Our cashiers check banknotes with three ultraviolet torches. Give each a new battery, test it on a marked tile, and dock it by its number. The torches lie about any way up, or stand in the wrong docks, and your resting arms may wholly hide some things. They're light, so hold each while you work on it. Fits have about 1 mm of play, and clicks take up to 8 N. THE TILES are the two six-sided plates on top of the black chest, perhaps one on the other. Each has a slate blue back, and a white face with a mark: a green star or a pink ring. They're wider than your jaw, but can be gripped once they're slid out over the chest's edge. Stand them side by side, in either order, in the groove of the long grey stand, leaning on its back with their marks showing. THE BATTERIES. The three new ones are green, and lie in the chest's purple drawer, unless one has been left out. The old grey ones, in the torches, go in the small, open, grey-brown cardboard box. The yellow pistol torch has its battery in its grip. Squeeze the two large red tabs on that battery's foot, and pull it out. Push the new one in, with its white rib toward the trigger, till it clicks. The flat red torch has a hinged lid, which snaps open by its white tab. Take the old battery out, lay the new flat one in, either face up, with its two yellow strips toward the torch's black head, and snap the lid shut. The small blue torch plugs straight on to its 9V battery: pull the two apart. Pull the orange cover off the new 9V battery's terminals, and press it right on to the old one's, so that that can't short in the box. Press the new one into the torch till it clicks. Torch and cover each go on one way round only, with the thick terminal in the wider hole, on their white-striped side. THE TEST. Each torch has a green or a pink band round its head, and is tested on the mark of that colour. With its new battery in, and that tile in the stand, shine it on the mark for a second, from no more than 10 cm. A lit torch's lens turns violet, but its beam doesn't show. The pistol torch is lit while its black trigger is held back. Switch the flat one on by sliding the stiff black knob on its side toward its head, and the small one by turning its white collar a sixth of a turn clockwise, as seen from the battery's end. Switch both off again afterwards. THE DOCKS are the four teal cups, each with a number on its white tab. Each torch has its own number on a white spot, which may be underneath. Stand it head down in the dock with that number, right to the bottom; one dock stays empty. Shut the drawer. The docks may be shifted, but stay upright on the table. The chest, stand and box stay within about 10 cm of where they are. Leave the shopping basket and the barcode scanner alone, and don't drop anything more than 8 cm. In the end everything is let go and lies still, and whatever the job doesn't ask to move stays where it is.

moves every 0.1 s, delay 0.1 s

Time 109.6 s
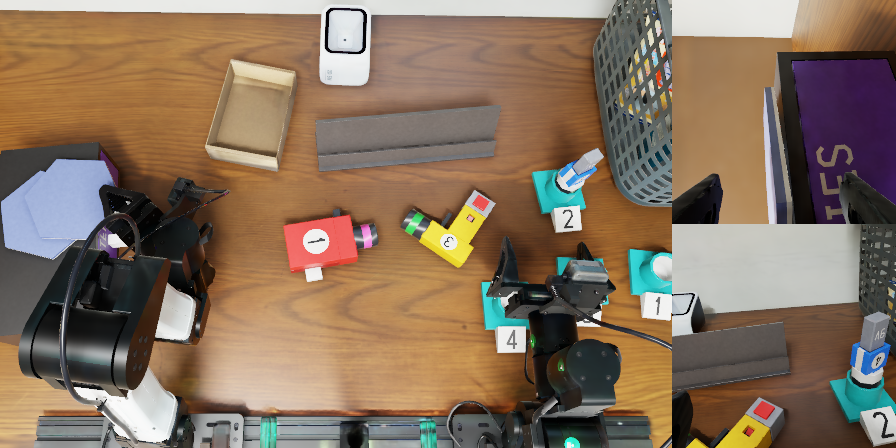C570 R572680307504508600600504496098 L419699329427514567510599490055

L500500502
hold
hold
hold
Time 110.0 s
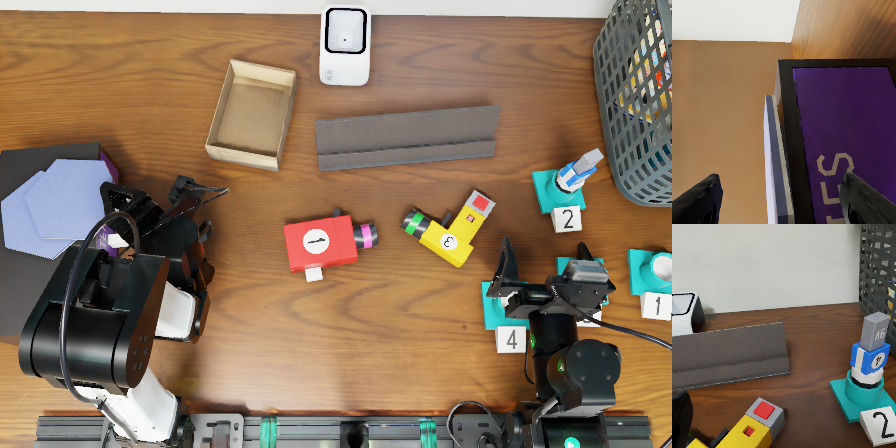C570 R572680307504508600600504496098 L419699330428514568510599490055

hold
L500500500500500500460
L500500500500500500460
L500500500500500500466
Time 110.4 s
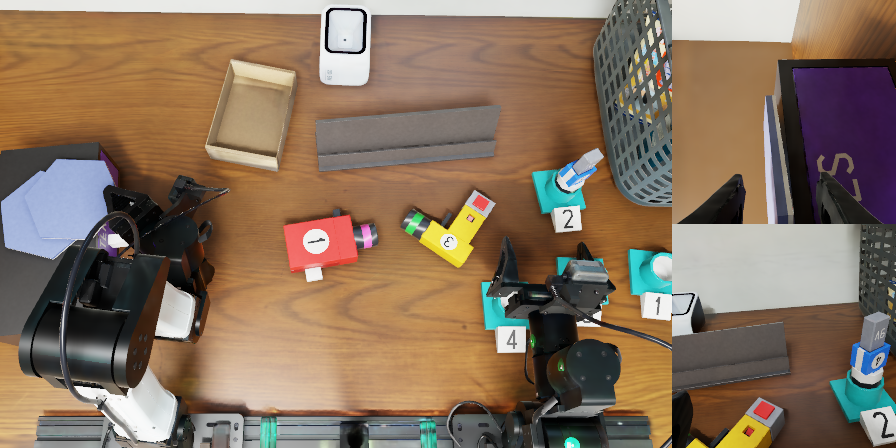C570 R572680307504508600600504496098 L419699330428514568510599490025

L500500500499500500484
L500502499499500500492
L500504497498500500493
L500505497498500500493
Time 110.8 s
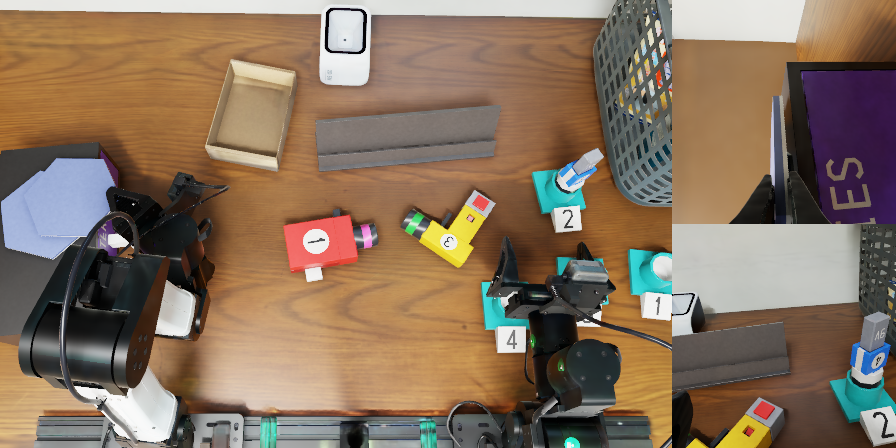C570 R572680307504508600600504496098 L419697330427513568510599492007

L500504497
L500504497
L500504497
L500503498
L500503498
L500503498
L500503498
L500503498
L501490498
L503478498
L517473501
L530473505505500498493
L531474508507499498494
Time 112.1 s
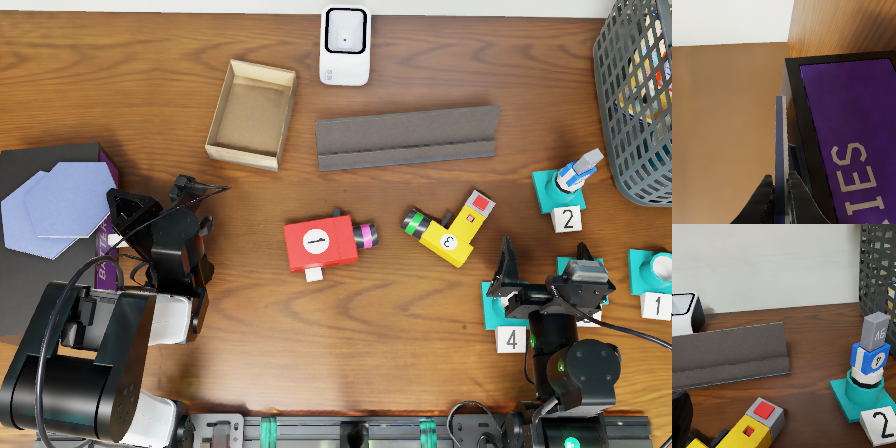C570 R572680307504508600600504496098 L421695329429519568509598483007

L534466511507501492494
L537457513505503487494
L537449517508507480494
L533446522510508475494
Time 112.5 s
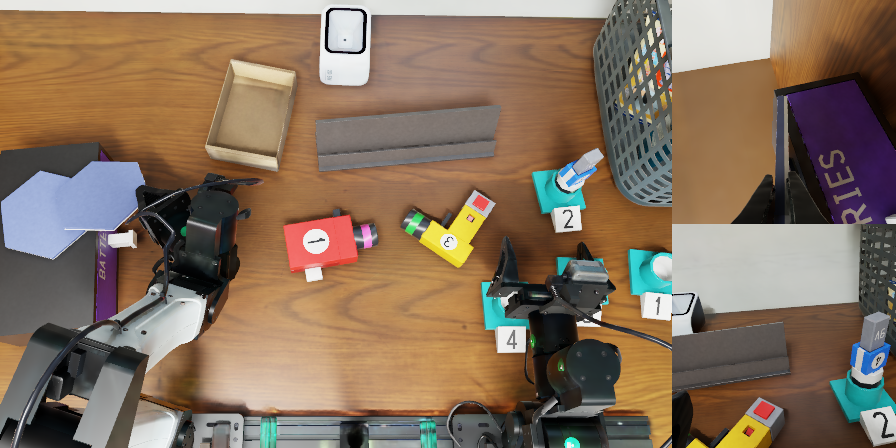C570 R572680307504508600600504496098 L432693330433530568512594469007

L530445525510510473494
L531447525508512473494
L532448525506513473494
L531448524504513474494
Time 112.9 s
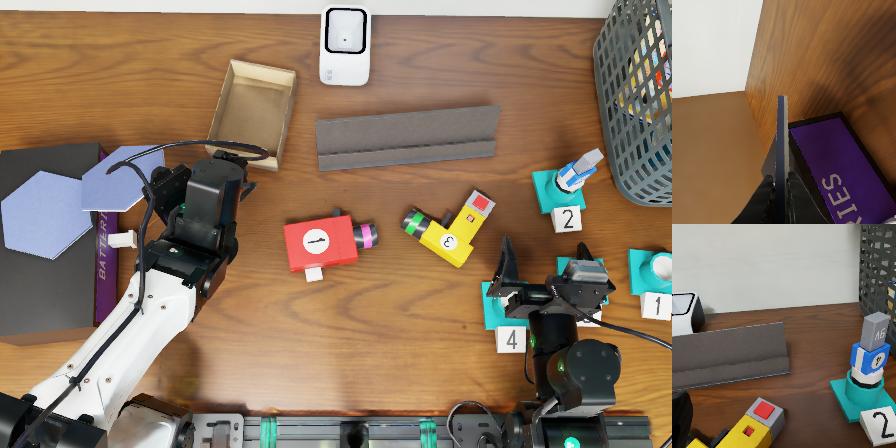C570 R572680307504508600600504496098 L441683333448548571530588462007

L531447524503513474494
L532447524503514474494
L532449524503515474494
L532455523501515475494
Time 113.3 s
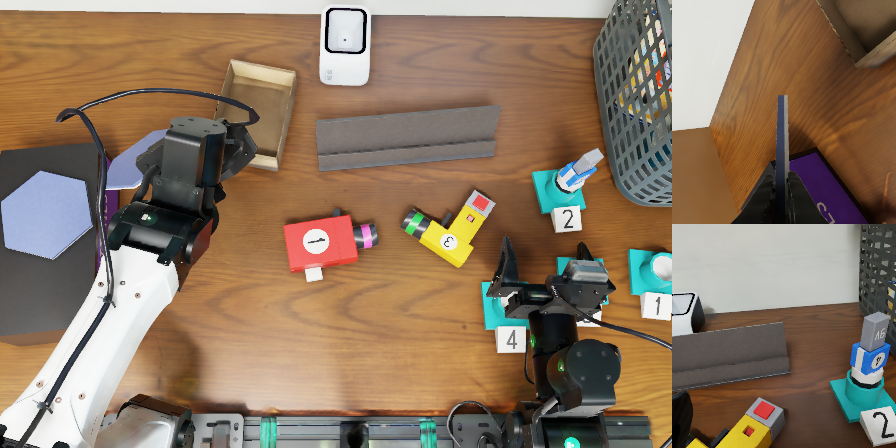C570 R572680307504508600600504496098 L448673337471564571546575452007

L533462522499516476494
L534464522499516476494
L533467522500517476494
L534469521500517476494
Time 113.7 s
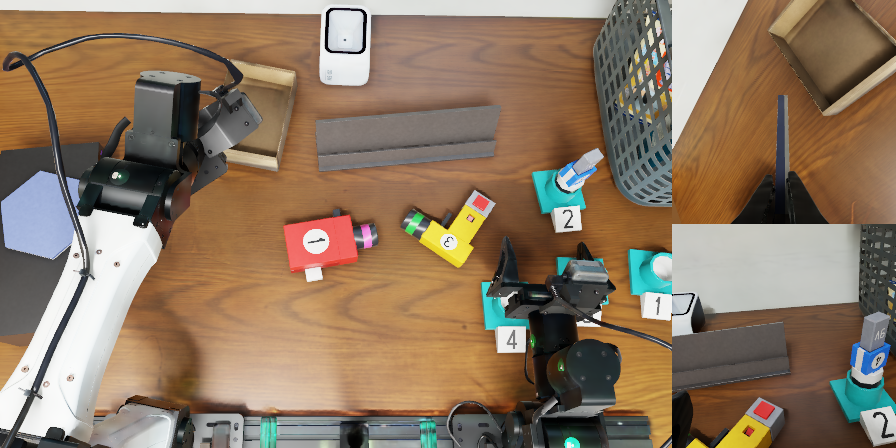C570 R572680307504508600600504496098 L455667341495575566556557440007

L534473519499517476494
L534475518499517476494
L533477518499518476494
L533479517500518476494
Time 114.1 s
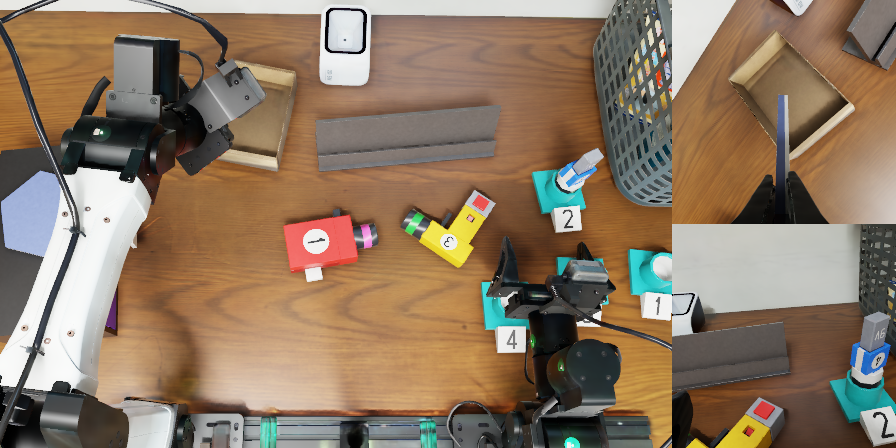C570 R572680307504508600600504496098 L463666345522579558559537428007

L534482517500518476494
L534484516500518476494
L533487516500518476494
L532489515500519476494
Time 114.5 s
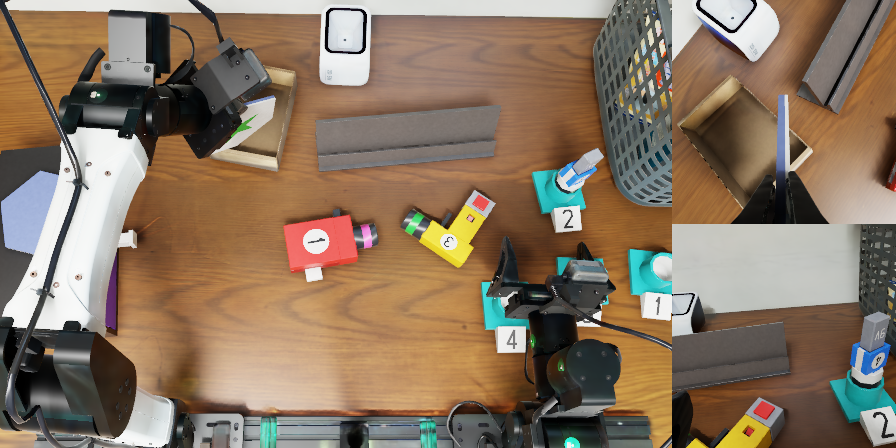C570 R572680307504508600600504496098 L471668349547575546555515418007

L532491514500519476494
L532491514500519475494
L531491514501519475494
L530491514501518475494
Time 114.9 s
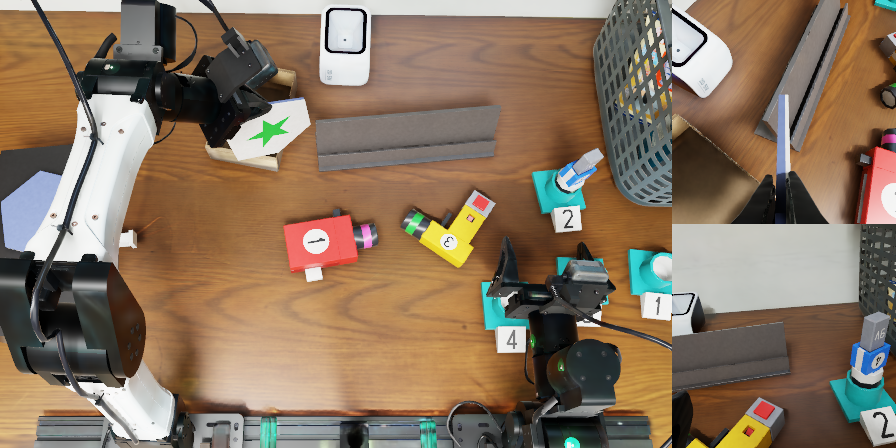C570 R572680307504508600600504496098 L479673353569566530545493411007

L522485511505514481494
L520484510505513482494
L519482510506513483494
L519486512506512483494
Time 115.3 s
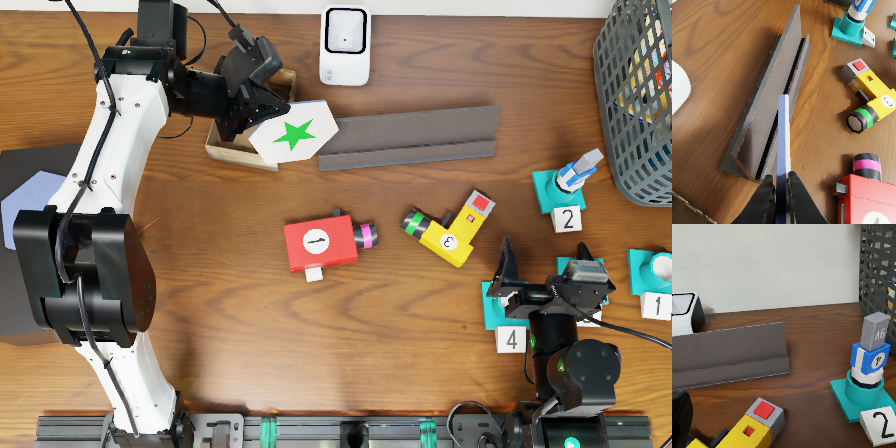C570 R572680307504508600600504496098 L485676354581555518534480408007

L514487509507509487494
L513486507507509488494
L513483508508508489494
L514485509508508489494
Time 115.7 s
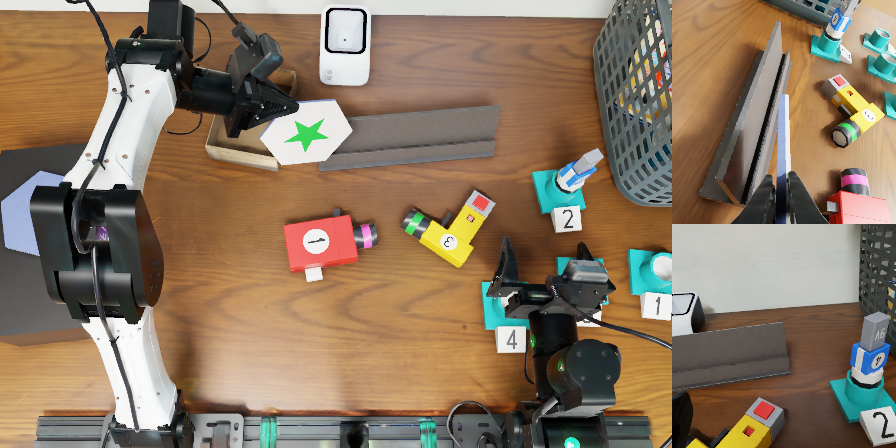C570 R572680307504508600600504496098 L488677356589545510524472407007

L514487508507508489494
L514488508507508489494
L513488508508508489494
L512486507508507490494
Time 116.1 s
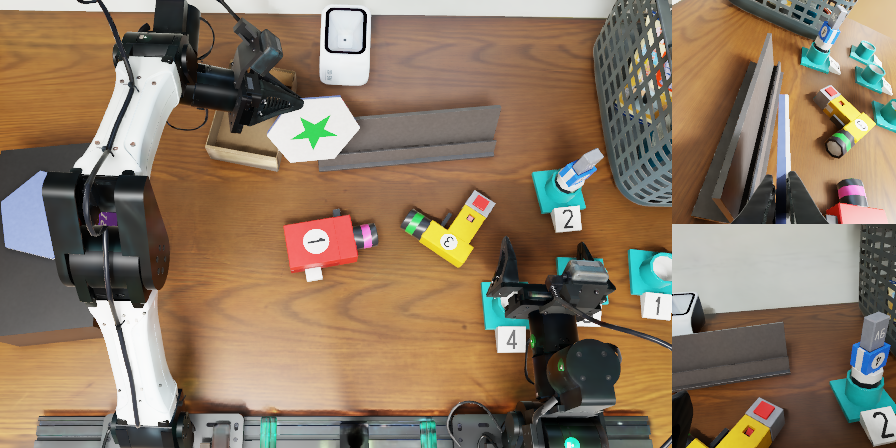C570 R572680307504508600600504496098 L490679358592539505519468407007

L510485506510506492494
L509483505510504494494
L509483504510504495494
L508484503509503495494
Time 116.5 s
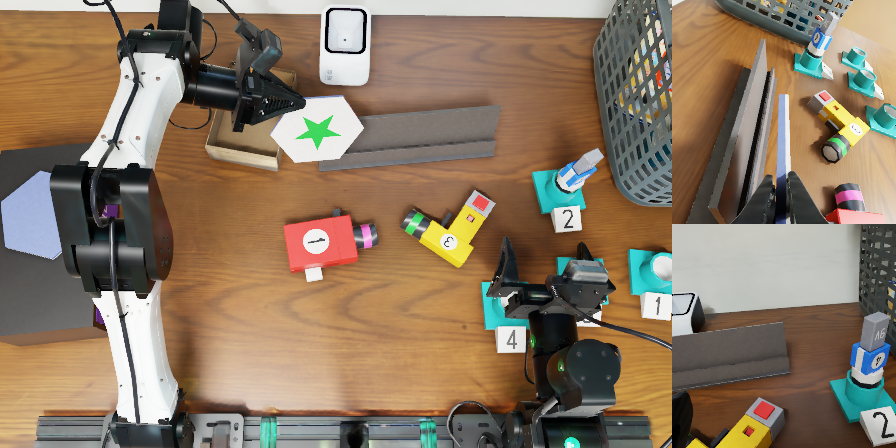C570 R572680307504508600600504496098 L490679358594535503516467407007

L508484504509503496494
L507486503508503496494
L504489502506502498494
L502495501504501499494
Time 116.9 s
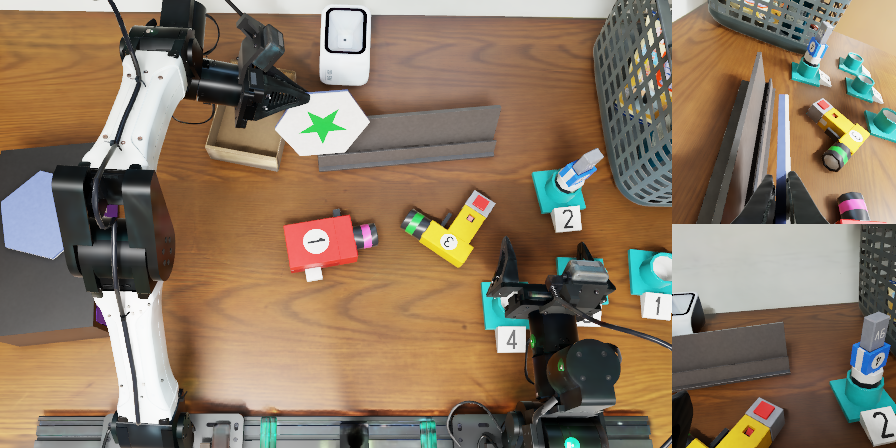C570 R572680307504508600600504496098 L492676359595532503512472405007

hold
hold
hold
hold
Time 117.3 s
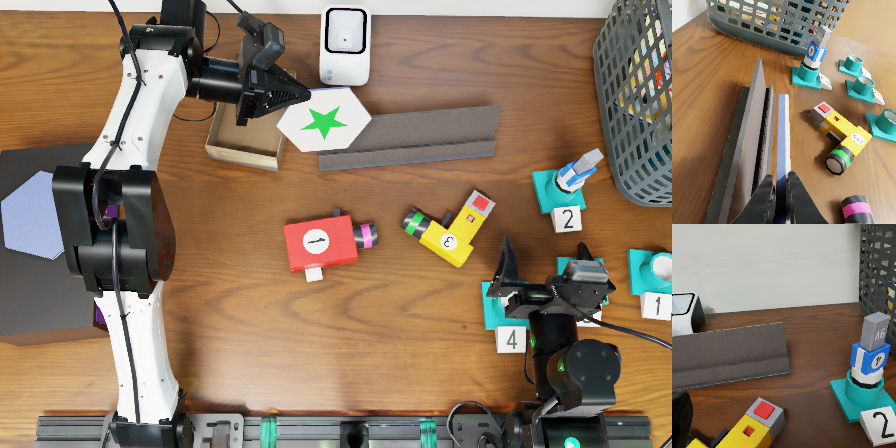C570 R572680307504508600600504496098 L492675359595531503512474404007

L515500499
L530499500502500500494
L527500494496500501494
L529496490492498502494
L531494495496497502494
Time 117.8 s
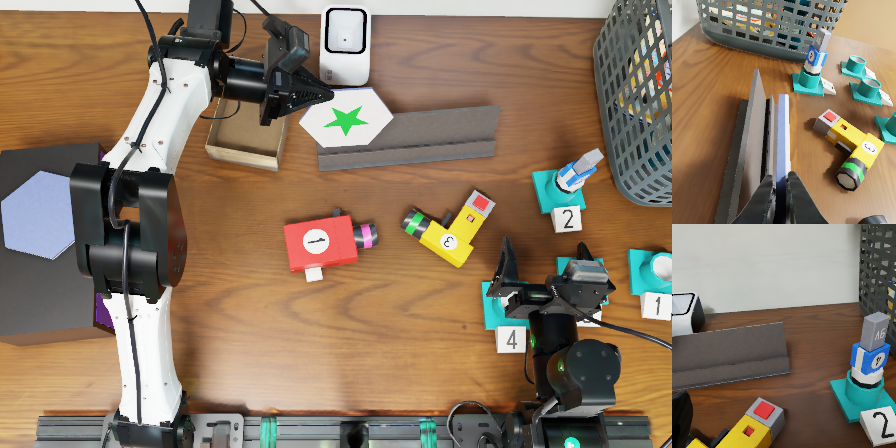C570 R572680307504508600600504496098 L502676360596529502508481402006

L533494497496496503494
L537497495494496503494
L539499496494495504494
L534500498494494504494
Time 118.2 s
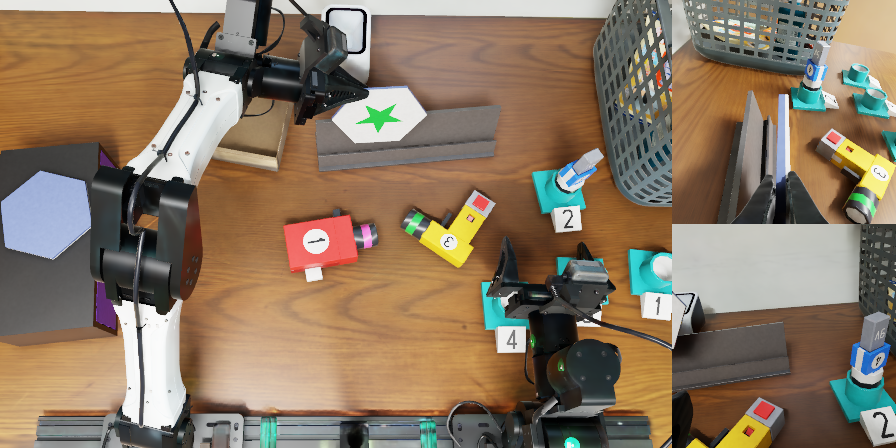C570 R572680307504508600600504496098 L513675360596528502506485401006

L521499500495494504494
L515501502495494504494
L514501503497494504494
L513501505498494503494
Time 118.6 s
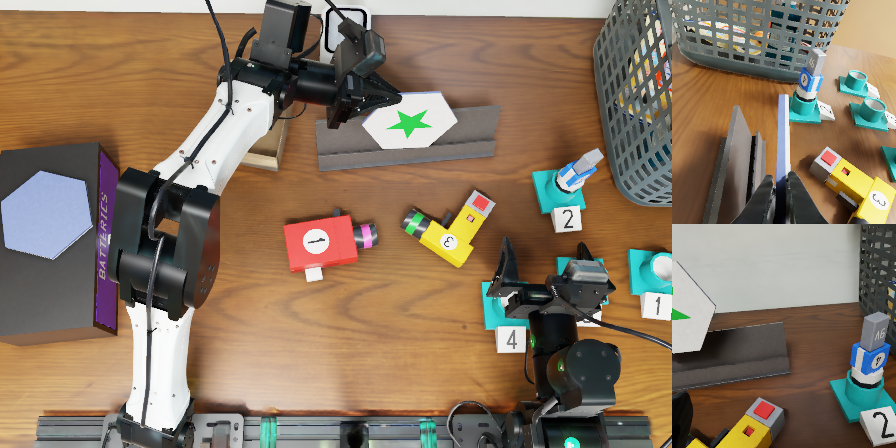C570 R572680307504508600600504496098 L525675358596529500505483402006

L513502505499494503494
L511503505498495503494
L508504506498495504494
L506504508499495503494
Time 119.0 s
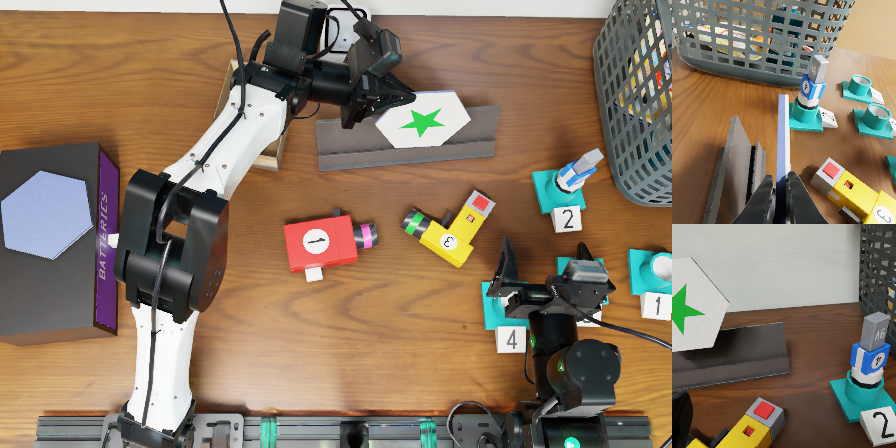C570 R572680307504508600600504496098 L530674358596529502507484402006

L507503509500495503494
L507504509499495503494
L507504510500495503494
L505506510500495502494
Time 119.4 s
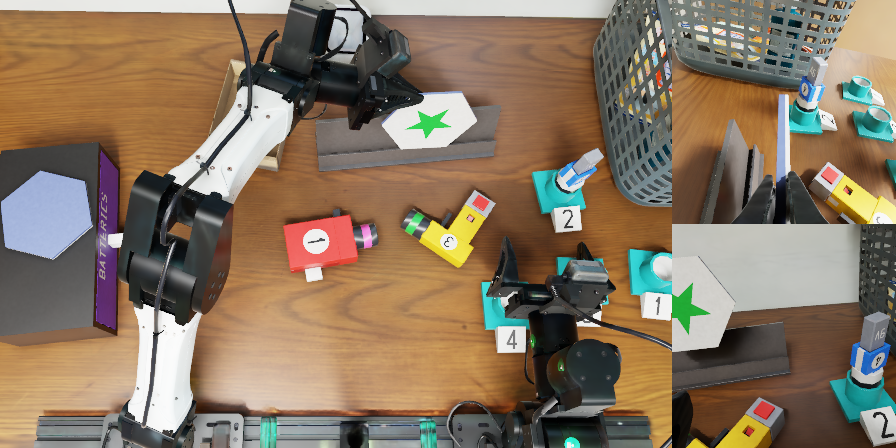C570 R572680307504508600600504496098 L532673357595530502507484402006

L502507511499495502494
L500509510498495503494
L499510509498495503494
L499510509498495503494
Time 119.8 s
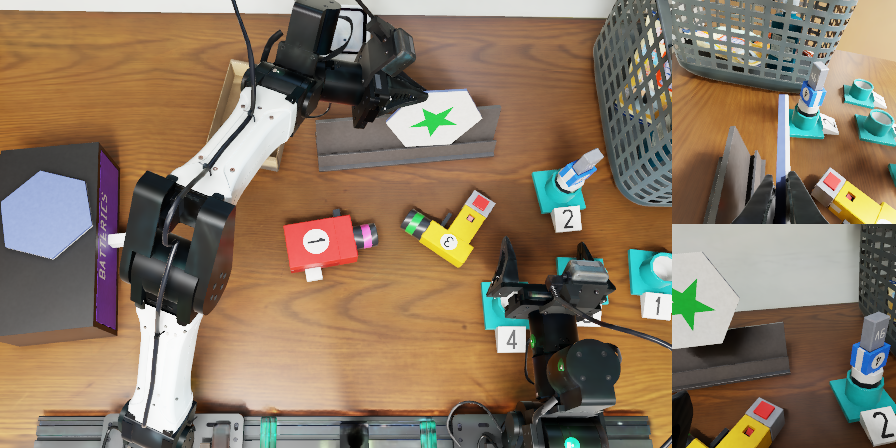C570 R572680307504508600600504496098 L533672358596529502507485401006

L499509509498495503494
L499508508498496503494
L499505506499498502494
L499501503
